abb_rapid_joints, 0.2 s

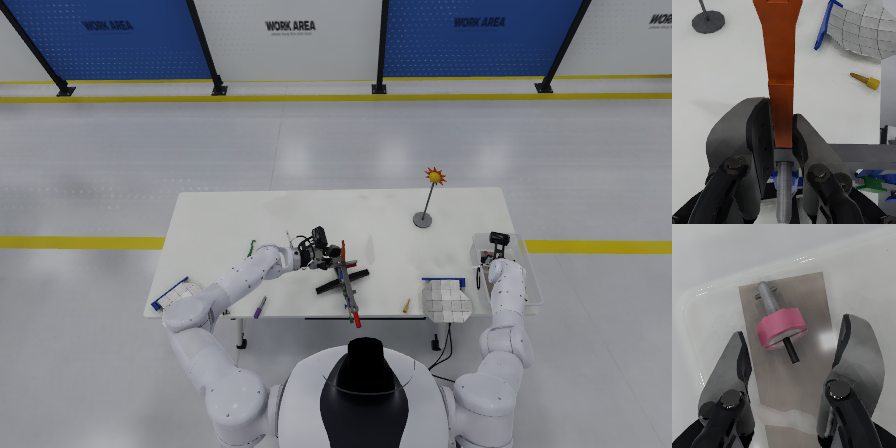R joints -39 -57 68 -30 -49 -5 29, 602 -542 25, 66 -14 -74, -24 -97 -2, 53. L joints 12 -46 3 -77 31 -36 12, 507 51 226, 25 -93 -28, -97 -26 1, 12. Camera -94 26 1335, 55 3 -84, 2 -100 -3
T_ROB_R: MoveAbsJ [-38.6,-57.1,68.4,-29.5,-49.4,-5.2,28.6], vmax, fine, tool0;
T_ROB_R: g_MoveTo 53.1;
T_ROB_L: MoveAbsJ [11.7,-45.7,3.3,-77.0,30.6,-35.6,11.6], vmax, fine, tool0;
T_ROB_L: g_MoveTo 11.5;

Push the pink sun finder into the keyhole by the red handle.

T_ROB_R: MoveAbsJ [-33.9,-58.6,66.1,-21.9,-51.6,-9.6,25.7], vmax, fine, tool0;
T_ROB_R: g_MoveTo 52.3;
T_ROB_L: g_MoveTo 0.0;
